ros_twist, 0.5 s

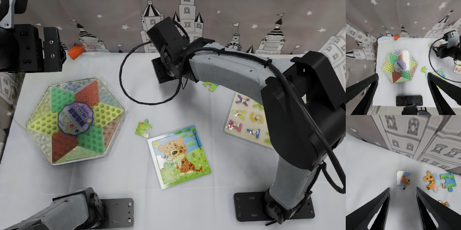R 394 26 59, 48 15 -86, 31 -95 1, 52. L 271 271 314, 47 0 -88, 0 -100 0, 98. Camera 10 38 684, 35 -3 -94, -4 -100 1

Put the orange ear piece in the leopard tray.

right_twist: {linear: {x: 0.009, y: 0.003, z: -0.041}, angular: {x: 0.00, y: -0.01, z: 0.01}}
right_gripper: {position: 0.052}
left_twist: {linear: {x: 0.000, y: 0.000, z: 0.000}, angular: {x: 0.00, y: 0.00, z: 0.00}}
left_gripper: {position: 0.098}
